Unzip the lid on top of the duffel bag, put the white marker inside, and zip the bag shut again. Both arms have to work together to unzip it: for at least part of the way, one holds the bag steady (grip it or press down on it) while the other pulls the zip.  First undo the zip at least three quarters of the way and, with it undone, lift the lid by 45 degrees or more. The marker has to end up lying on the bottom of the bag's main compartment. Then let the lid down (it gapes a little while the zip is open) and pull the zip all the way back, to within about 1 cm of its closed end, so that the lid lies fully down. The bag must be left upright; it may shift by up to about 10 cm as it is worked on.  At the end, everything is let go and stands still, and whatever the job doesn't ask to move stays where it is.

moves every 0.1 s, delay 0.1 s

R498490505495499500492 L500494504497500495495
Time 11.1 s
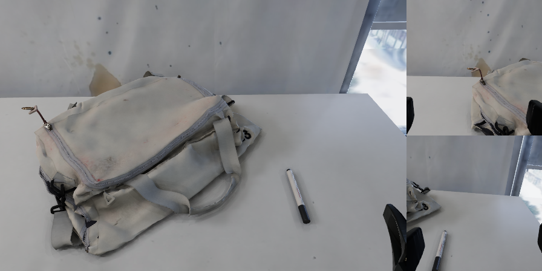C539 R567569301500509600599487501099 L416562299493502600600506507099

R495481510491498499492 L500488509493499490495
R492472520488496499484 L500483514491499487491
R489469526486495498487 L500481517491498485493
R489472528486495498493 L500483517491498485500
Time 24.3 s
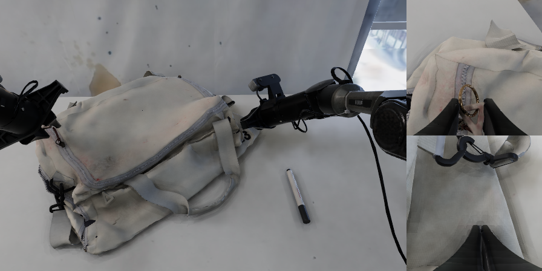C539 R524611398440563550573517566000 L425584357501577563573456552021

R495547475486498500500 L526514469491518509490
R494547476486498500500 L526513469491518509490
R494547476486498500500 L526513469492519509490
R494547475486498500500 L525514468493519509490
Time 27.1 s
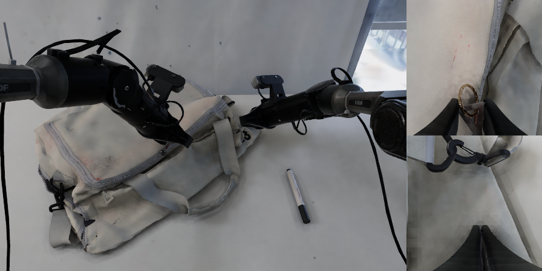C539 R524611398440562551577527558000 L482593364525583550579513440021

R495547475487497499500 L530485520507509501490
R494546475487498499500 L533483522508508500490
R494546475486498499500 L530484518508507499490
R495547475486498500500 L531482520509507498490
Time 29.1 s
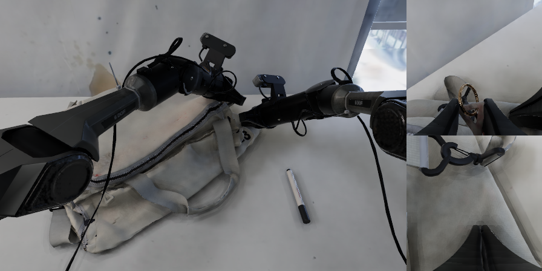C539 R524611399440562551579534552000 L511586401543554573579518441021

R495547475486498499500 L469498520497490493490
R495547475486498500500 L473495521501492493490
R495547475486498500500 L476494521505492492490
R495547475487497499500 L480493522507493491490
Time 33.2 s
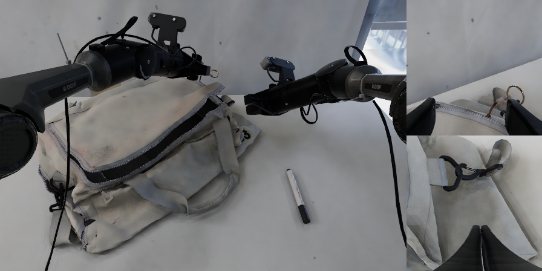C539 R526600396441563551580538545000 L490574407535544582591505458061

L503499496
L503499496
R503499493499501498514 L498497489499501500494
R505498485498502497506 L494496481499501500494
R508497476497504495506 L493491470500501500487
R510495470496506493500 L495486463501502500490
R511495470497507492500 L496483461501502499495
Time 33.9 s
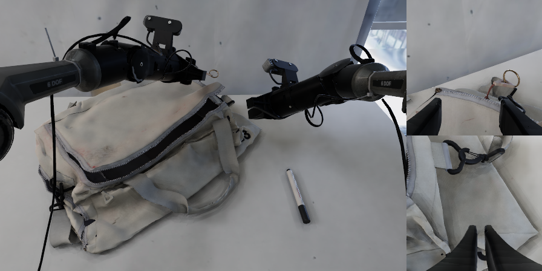C539 R528599390444567549582537543007 L487574400535547581590505458048

R511494469496508492507 L497485458501503500490
R510495467496508492507 L496488456500503500491
R510495466496508491500 L494491455
R510495466496508491508 L492494456500502499491
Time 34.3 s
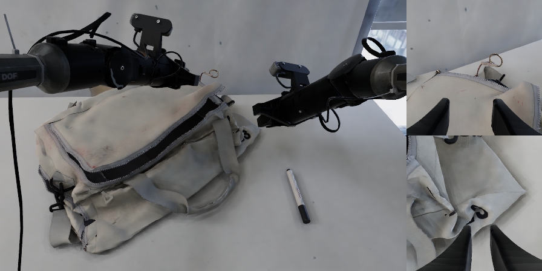C539 R533597378454574549588531535015 L485569387537547580590505456037

R511495466496508491507 L491495456500502499491
R511495466496508491500 L490496457
R511495466496508491508 L488498457500502499493
R511495466496508492508 L486500458501502499493
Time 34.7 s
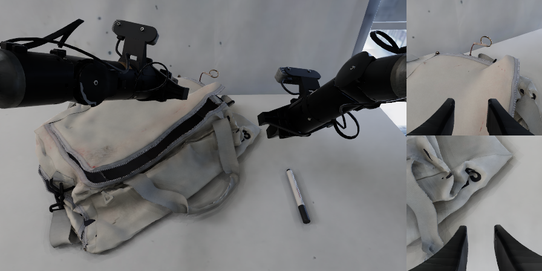C539 R537595366466581547593523527024 L481568372538547580589505455027

R511495466496508492500 L486501458
R511495466496508492508 L485503459501502499493
R510495465496507492507 L484504459501502499494
R510495464495507492500 L483505459
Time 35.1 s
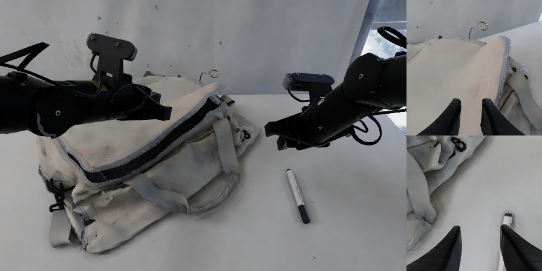C539 R541593355477586546597516519033 L475568360538546580589505454019

R510496464495507492507 L482507460501501499494
R510496464495507492507 L480508462502500499494
R510497465495507492500 L480509463
R507498472496506493500 L479510464502499499500
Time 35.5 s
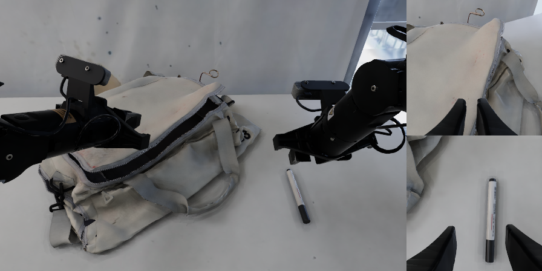C539 R545590342490590542599506510042 L468571345540545580588504453011

R505499479497504495500 L479512464
R504499484497503496500 L479514465502499498500
R502500491498502498500 L480519466502497496495
R500501496 L482523468501495493495
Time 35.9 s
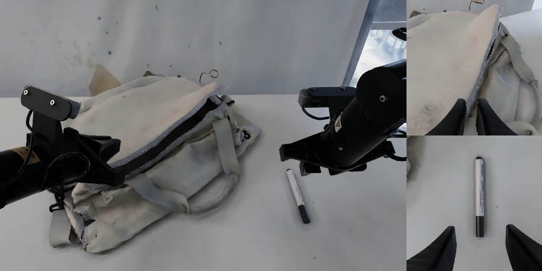C539 R548589334498592539600501505042 L462575333540543581589504454009

R498501499 L484522473501494493500
R498501499 L488525487501490492496
R497501500 L491527501502486492500
R498501500 L493521506502488494500
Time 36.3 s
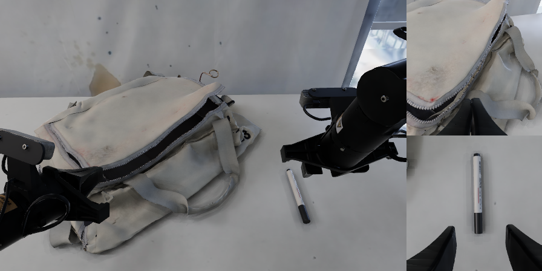C539 R548589334498592538600500504042 L457583326537539584592496461000

R498501500 L492520509502488498500
R498501500 L492519509501488501500
R498501500 L493520508501489503500
R498501500 L492517508501490503500
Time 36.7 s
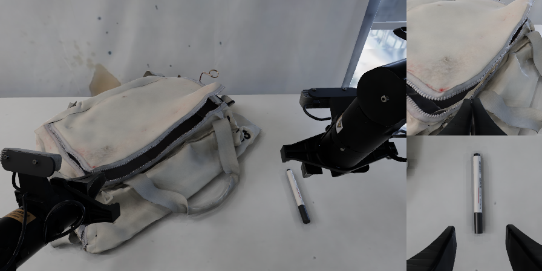C539 R548589334498592538600500504042 L455589329526536590596494474000

R498501500 L495511506501493502500
R498501500 L496509505501494503500
L497509503501495503500
L496509503501495504500
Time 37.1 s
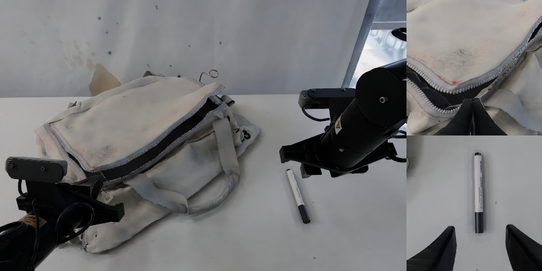C539 R547589334498592538600500504042 L453592331518535592598496483000

L495509503501495504500
L495509503502495504500
L496507502501496504500
L499505501501498503500
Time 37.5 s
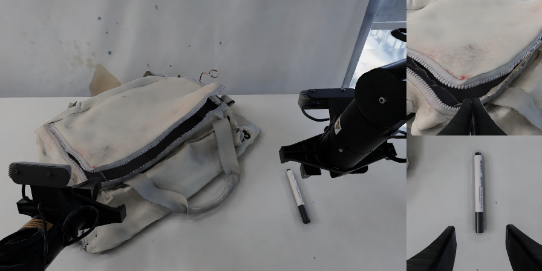C539 R547589333498592538600500504042 L451595332511534593599500488000

L500503500
L501503500
L501503500
L501503500
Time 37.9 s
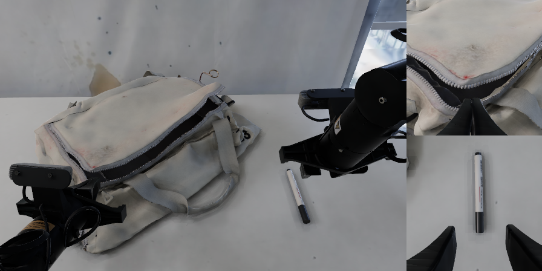C539 R547589333498592538600500504042 L451595332510533594599501489000

L501503500
L501503500
L501503500
L501503500
L501502499
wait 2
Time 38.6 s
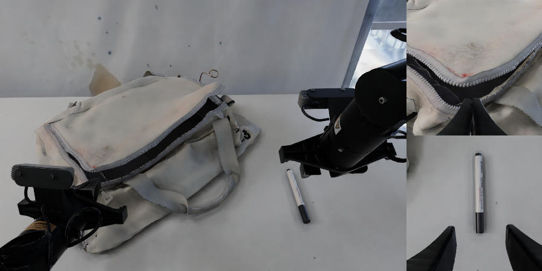C539 R547589334498592538600500504042 L451595332510534594599502489000

hold
hold
R500510504 L501504509
R500519508 L501506517
R500530513498500500500 L501508523
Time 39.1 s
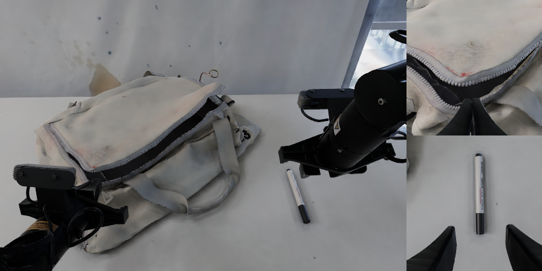C539 R547590334498592539600500505042 L451596333509534594599503490000

R501537516497500500500 L503507524
R502531513 L503506518
R502532514498500500500 L502494513
R502535515498500500500 L501482509501500498500
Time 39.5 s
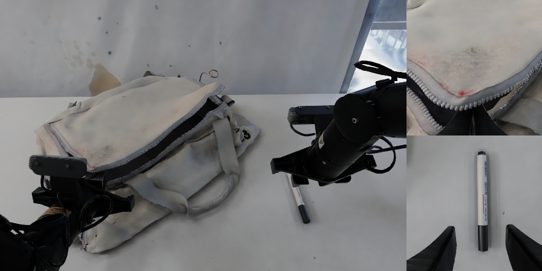C539 R546601338498593536600500505042 L452598340508533594599503490000

R502530513 L501481506
R502529514498500500500 L499472506502501499500
R502530516 L495463507503500499500
R503527516 L491457511505500499500
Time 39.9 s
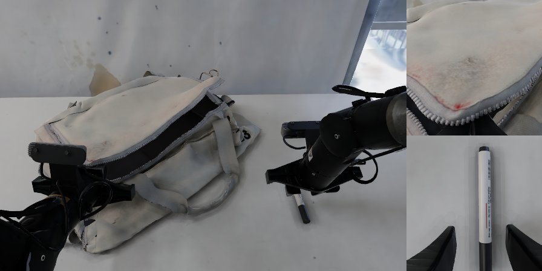C539 R546612341498594533600500505042 L453592342510532594599503489000

R502521515 L489456513505500499500
R502510512501499500460 L487457515505500499500
R501502509501500500460 L487459515505501499500
R502498508501500500472 L492471511504501500500
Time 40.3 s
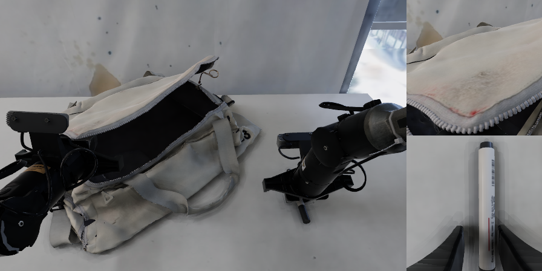C539 R547620344498595531600500505028 L449581346508528596600502491000

R501498506501500500488 L492475510504501500500
R502498505501500500488 L491477511504501500500
R502498505501500500488 L490477511504501500500
R502498505 L493479509503502500500
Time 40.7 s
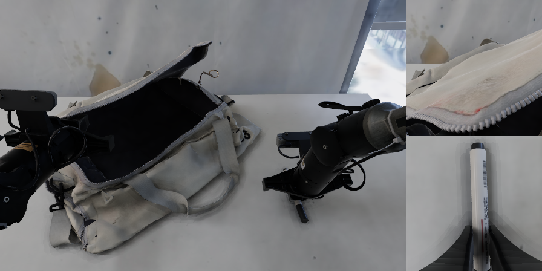C539 R546620344498595532600500506012 L445573350508524597600502491000

R502498505 L494482507503502499500
R502498505 L495485506
R501498505 L495486505
R501498503 L495487505
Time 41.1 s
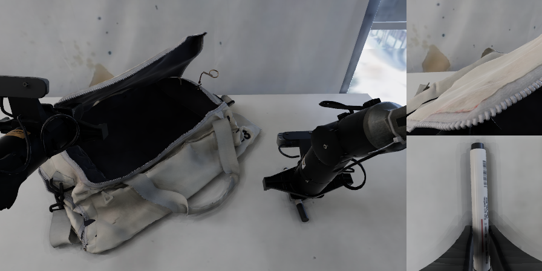C539 R547620345498595532600500506012 L444569353509522597599503490000

L495487505502500499500
L495487505
L495487504
L497490502
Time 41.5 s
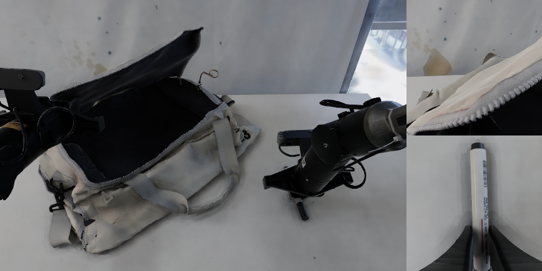C539 R547619345498595532600500506012 L442567355509521597599503490000

L498491501
L498492500
L498492500
L498492499
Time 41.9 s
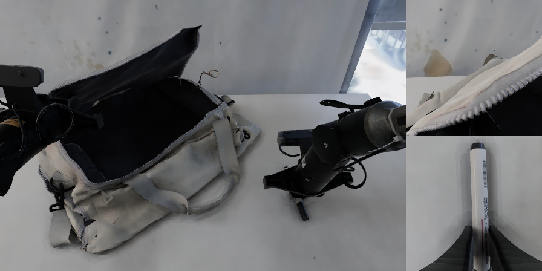C539 R547619345498595532600500506012 L442566355509521597599503490000

L499493499
L499493499
L499493499
L499493500
L499493499
L499492499
L499493499
L499493499
R499489500 L499493499
R498477500 L499493499
R491465500503495501490 L499493499
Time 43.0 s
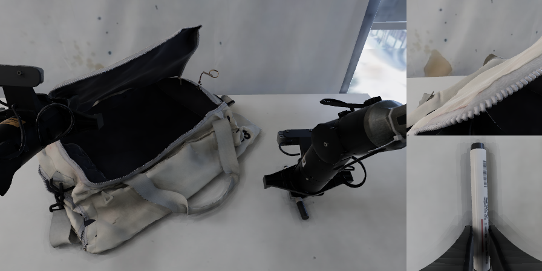C539 R547618346498595533600500506012 L442566355509521597599503490000

R484457499506489502490 L499494500
R474454499509484503490 L499496500
R468453498510481503490 L499498500
R456456498510479503490
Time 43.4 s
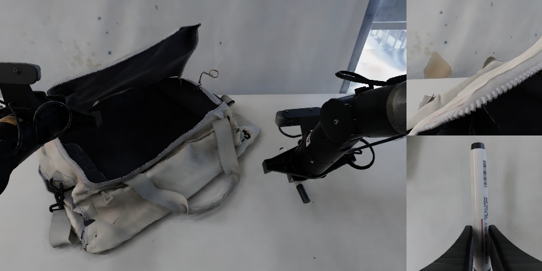C539 R543605347492592539598501517012 L442565355509520597599502490000

R448460498510479503490
R447470498508483503490
R450478498507486503490
R453484497506488502490
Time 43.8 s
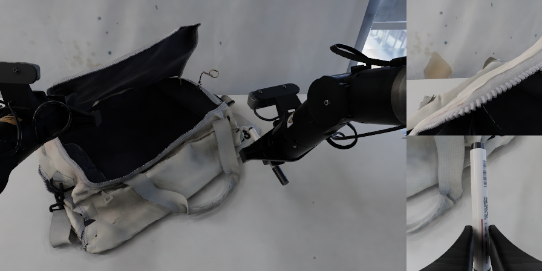C539 R527593347480587546592501538012 L441565355510520598599502490000

R468489498504492502490
R468490500504493502490
R464490501505493502490
R456490501505491502490
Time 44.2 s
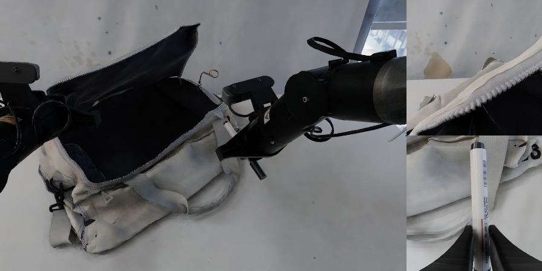C539 R516589346474584548588500547012 L441565355510520597599502490000

R467493500504493501490
R468494501504493501490
R464493503505492501490
R457491504506490502490
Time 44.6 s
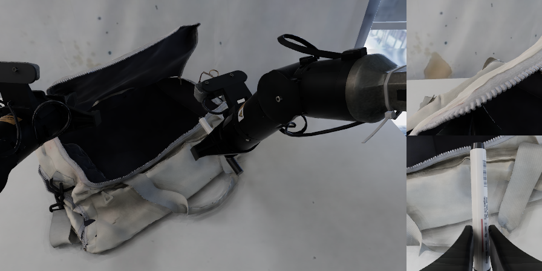C539 R506587346469582549584499554012 L441565355510520597599502490000

R468494502505492502490
R468494505505494502490
R464494508505495503490
R457493511505496504490
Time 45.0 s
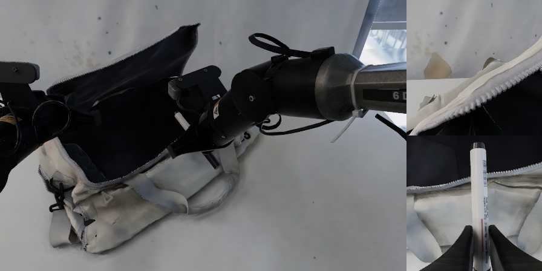C539 R494584348463578550579498562012 L441565355510520597599502490000

R468495506504497503490
R468495509504497503490
R465496512504496504490
R459495517505495505490
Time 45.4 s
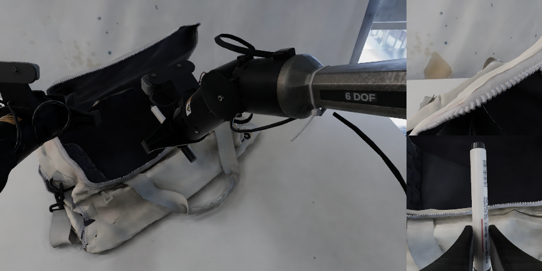C539 R483583352459575552576497565012 L441565355510520597599502490000

R470496511504496504490
R469498512504497503490
R466498516504497504490
R467499516503498504490
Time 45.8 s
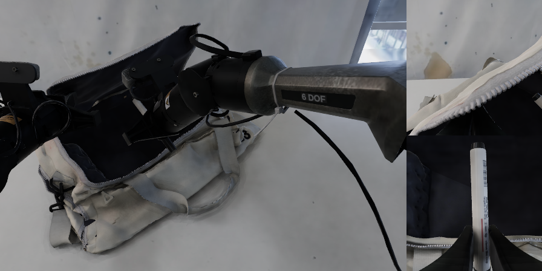C539 R473582357454570554574497567012 L441565355510520597599502490000

R467502519503498503490
R467503522502499503490
R472504518
R475513516
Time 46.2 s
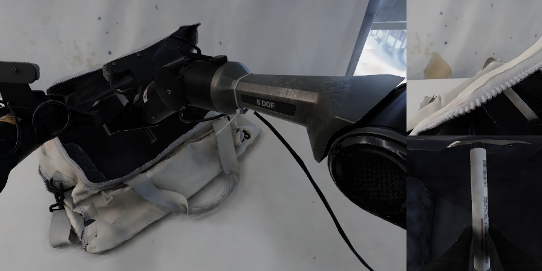C539 R463583366450566556573497568012 L441565355510520598599502490000

R475520516498499499490
R479529511496499496490
R485535505493499494490
R491537499492499494490
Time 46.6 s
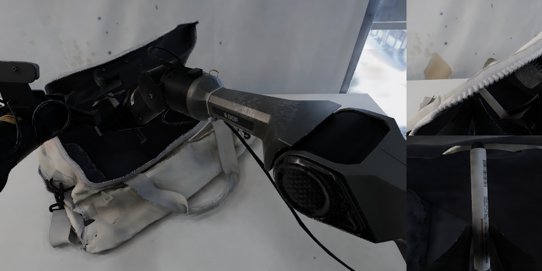C539 R456590372452568554573497568012 L441564355510520598599502490000

R494538497493499494490
R495536495494499495490
R496535495495499495490
R496532495496499496490
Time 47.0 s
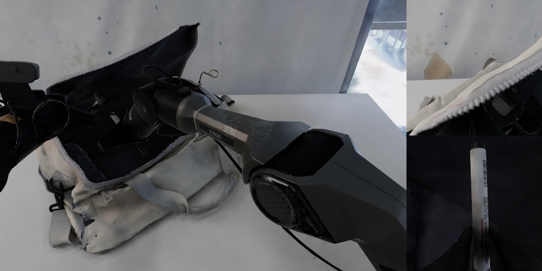C539 R455603372456575549573497569012 L441564355510520598599502490000

R496530495496499497490
R496518495497500498515
R496508495498500500515
R496499495499501501519
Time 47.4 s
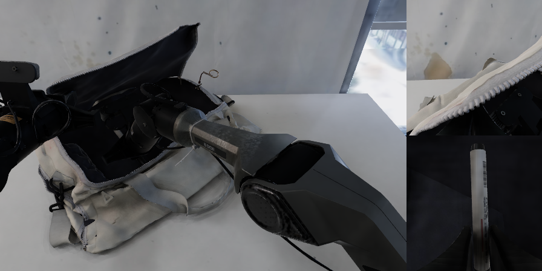C539 R456612372459578546572497569014 L441564355510520598599502490000

R496497496499501501509
R498487495499500501505
R499475494
R505460489500499500500
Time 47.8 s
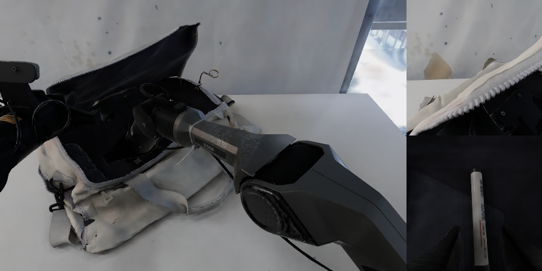C539 R456611372459579546573498568034 L441564355510520598599502490000

R509447486
R521444480501500500500
R532450476
R540468477500503500492
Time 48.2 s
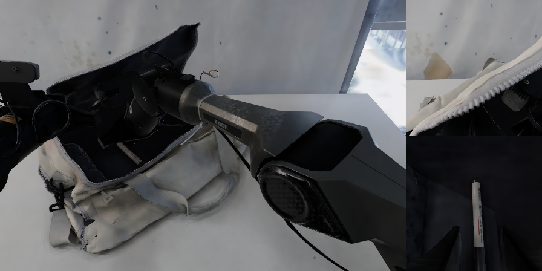C539 R460595367459578547572497569034 L441564355510520598599502490000

R542482482501505501492
R541491486501506502495
R541495487501506502492
R542494487502506502493
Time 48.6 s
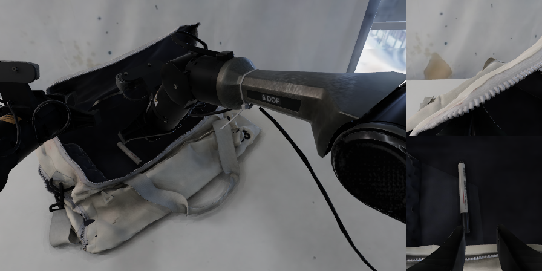C539 R473589361461579548575497566025 L441564355510520598599502490000

R541493488502506502500
R538493489502506502493
R533494490502505501493
R527496491502504501500
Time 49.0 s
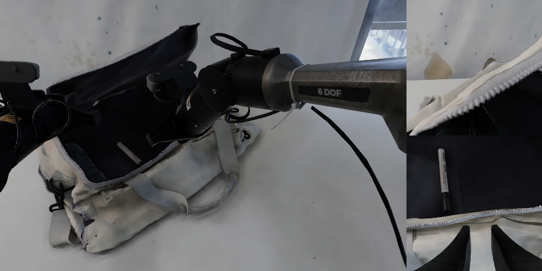C539 R487587357463577551580498561015 L441564355510520598599502490000

R522497492502503501500
R518497494
R512497496
R510498496501502501500
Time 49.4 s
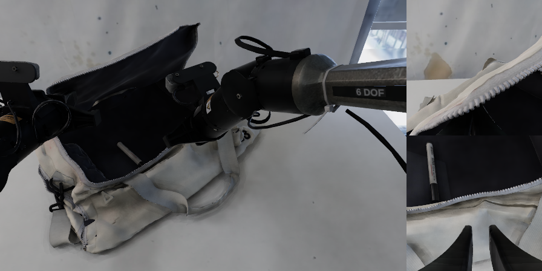C539 R494586356464576554582497558014 L441564355510520598599502490000

R509498495
R509499495
R510498496
R510498496500502501500
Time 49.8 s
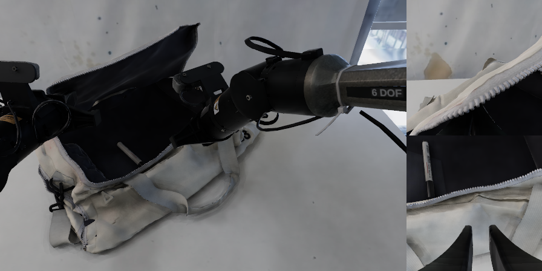C539 R497585355465576555582497557014 L441564355510520598599502490000

R509498495
R506499496
R503499497
R501500498
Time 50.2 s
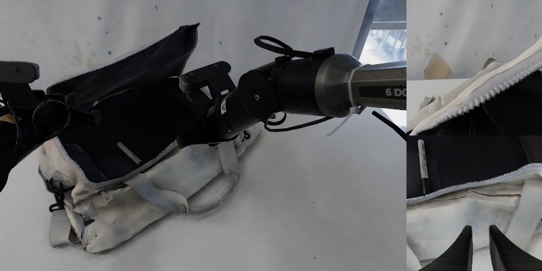C539 R499585354466576555583497556014 L441564355510520598599502490000

R501500497
R501500497
R501500497
R500499498
R500499498
R500499498
R501499498
R500499498
R500499498
R500499498
R508500503500500502500 L505508494
R516501508500499504500 L511516488498500500500
R526502514500499507500 L516525482496500501500
R532503517500498508500 L517532480495499501500
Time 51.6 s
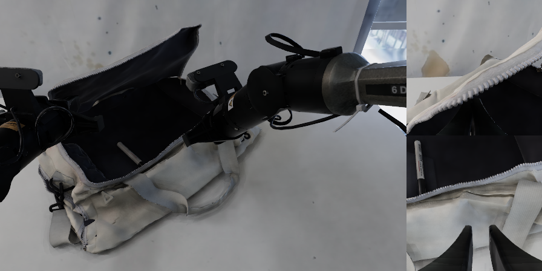C539 R502585356464575555582499557014 L444567353511521597599501489000

R524502512500499507500 L511527485496499501500
R524503513500498507500 L510531487496499501500
R528506514499498507500 L510535486495499501500
R522508510499497505500 L509530489496499501500
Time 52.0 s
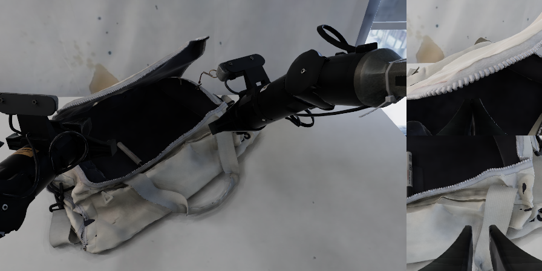C539 R510584362457571555582504557014 L448574348511524596599501489000

R524510511498498506500 L507534490495498501500
R525510512497497508500 L506538490495498501500
R519509509497497507500 L505532492496499500500
R520506515498497508500 L502533494496499500500
